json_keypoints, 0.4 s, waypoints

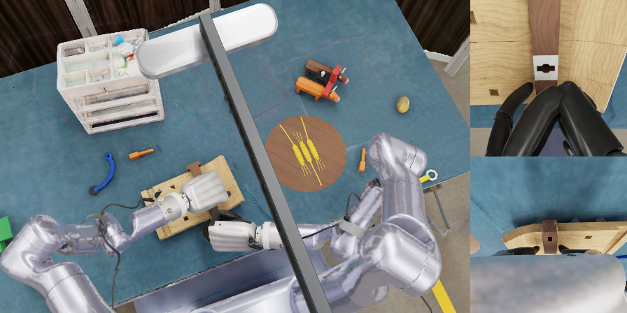R 258 -3 84, 59 3 -81, -4 100 0, 34, tips -14 96 116, -32 120 142, -31 74 86, -43 74 67, -58 71 57. L 319 0 49, -14 -4 -99, 7 -100 3, 36, tips 22 94 120, 45 120 143, 34 77 77, 47 83 63, 62 81 51. Camera -24 59 1262, 33 -12 -94, -35 -94 0
{"right": {"points": [187.3, -6.5, 180.7, 259.4, -30.4, 84.0, 257.2, 23.7, 84.1], "thumb": [-14.3, 95.6, 116.0], "index": [-31.8, 119.6, 142.3], "middle": [-31.2, 74.1, 86.2], "ring": [-42.6, 74.2, 67.1], "little": [-58.4, 71.2, 57.1]}, "left": {"points": [335.7, 4.4, 167.6, 320.8, -27.9, 49.6, 317.1, 28.0, 48.0], "thumb": [21.5, 93.5, 120.4], "index": [44.5, 119.9, 142.7], "middle": [33.7, 76.9, 77.0], "ring": [46.7, 83.5, 62.6], "little": [61.6, 80.7, 51.3]}}

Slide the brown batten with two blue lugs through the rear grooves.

{"right": {"points": [184.6, -5.7, 182.0, 256.0, -28.2, 84.7, 253.6, 23.6, 84.8], "thumb": [-14.4, 95.5, 116.2], "index": [-31.8, 120.1, 142.4], "middle": [-31.2, 74.1, 86.0]}, "left": {"points": [342.3, 8.2, 186.1, 328.4, -26.7, 67.8, 323.8, 36.0, 66.6], "thumb": [21.5, 93.6, 120.3], "index": [44.5, 119.7, 142.7]}}
